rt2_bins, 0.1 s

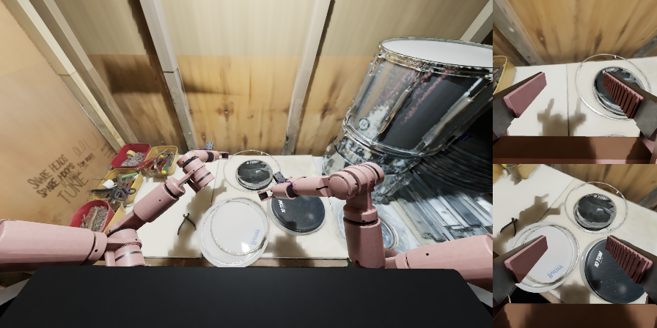R 433 -83 223, 53 32 -79, 52 -85 0, 81. L 642 148 207, 76 -7 -65, -9 -100 0, 81. Base. Camera 59 1 755, 69 0 -73, 1 -100 0

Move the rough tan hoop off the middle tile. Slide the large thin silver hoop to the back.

0 128 128 122 128 128 128 0 128 128 122 128 128 128 0 128 128 128
